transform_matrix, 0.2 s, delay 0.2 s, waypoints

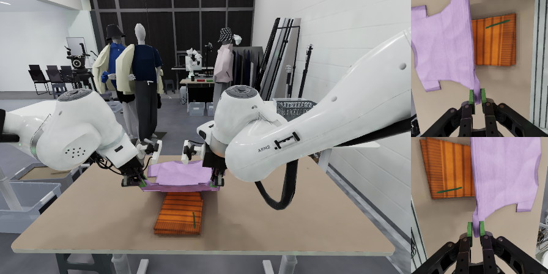R 395 -49 159, 33 16 -93, 94 0 34, 12. L 392 189 161, 34 -19 -92, -94 -1 -34, 12. Camera -158 -32 563, 92 2 -40, 1 -100 -1
right matrix: -0.054 0.942 0.331 0.395 0.987 0.000 0.161 -0.049 0.151 0.335 -0.930 0.159; gripper: 0.012
left matrix: -0.056 -0.939 0.340 0.392 -0.981 -0.012 -0.193 0.189 0.185 -0.344 -0.921 0.161; gripper: 0.012

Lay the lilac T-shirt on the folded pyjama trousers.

right matrix: -0.043 0.975 0.219 0.308 0.985 0.005 0.171 -0.050 0.165 0.223 -0.961 0.098; gripper: 0.000
left matrix: -0.042 -0.971 0.235 0.305 -0.979 -0.007 -0.205 0.188 0.200 -0.238 -0.950 0.101; gripper: 0.000
